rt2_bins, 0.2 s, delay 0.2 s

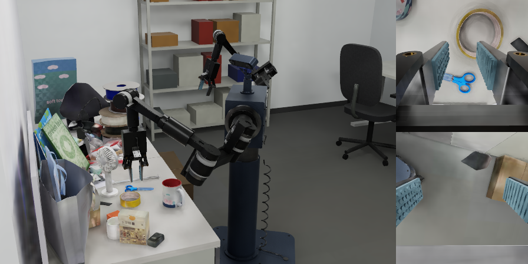R 352 -487 204, 29 1 -96, 64 -75 19, 84. L 451 532 109, 0 0 -100, 85 52 0, 32. Base. Head 50 38. Camera -111 2111 911, 18 -92 -34, -98 -19 0

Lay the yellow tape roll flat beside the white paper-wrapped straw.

0 128 128 128 128 128 128 0 126 126 126 128 128 126 152 128 128 128 128 128
